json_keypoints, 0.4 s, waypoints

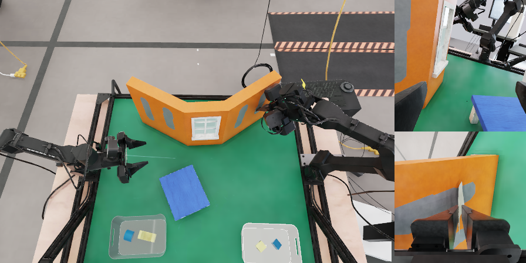R 207 -256 190, 54 39 -75, -61 -43 -67, 4. L 19 204 183, 22 -98 -3, -95 -22 22, 80. Camera -286 3 1023, 42 1 -91, 2 -100 -1
{"right": {"points": [142.6, -302.6, 279.3, 214.6, -250.7, 197.7, 200.3, -260.9, 181.9]}, "left": {"points": [-6.6, 321.1, 186.8, -28.0, 193.1, 194.0, 66.8, 214.9, 171.9]}}

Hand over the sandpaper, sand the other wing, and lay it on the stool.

{"right": {"points": [142.8, -303.0, 399.2, 214.4, -251.5, 317.2, 201.9, -260.2, 303.4]}, "left": {"points": [-6.6, 321.1, 186.6, -28.1, 193.1, 193.8, 66.7, 214.9, 171.5]}}
